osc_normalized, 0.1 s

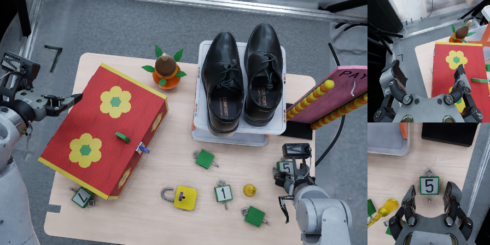R 345 -304 18, 50 6 -87, 14 -99 0, 75. L 459 336 254, 79 -23 -57, -29 -96 -1, 121. Camera 230 0 943, 24 3 -97, 12 -99 0

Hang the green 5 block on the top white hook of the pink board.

[0.003, -0.001, -0.006, 0.000, 0.000, 0.000, -0.16, 0.000, 0.000, 0.000, 0.000, 0.000, 0.000, -1.00]
